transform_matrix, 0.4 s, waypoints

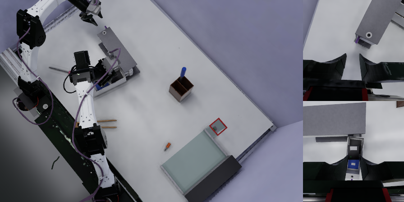R 322 101 114, 66 -5 -75, -12 -99 -4, 36. L 466 353 113, 30 -71 -64, -93 -36 -4, 42. Camera 199 -348 1356, 15 18 -97, 75 -66 0
right matrix: 0.746 -0.117 0.656 0.322 -0.114 -0.992 -0.048 0.101 0.656 -0.039 -0.753 0.114; gripper: 0.036
left matrix: 0.197 -0.934 0.300 0.466 -0.607 -0.356 -0.710 0.353 0.770 -0.042 -0.637 0.113; gripper: 0.042

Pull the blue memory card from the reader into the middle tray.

right matrix: 0.685 -0.218 0.695 0.335 -0.158 -0.976 -0.150 0.098 0.711 -0.007 -0.703 0.111; gripper: 0.023
left matrix: 0.220 -0.932 0.287 0.462 -0.557 -0.362 -0.748 0.346 0.801 0.004 -0.598 0.118; gripper: 0.043
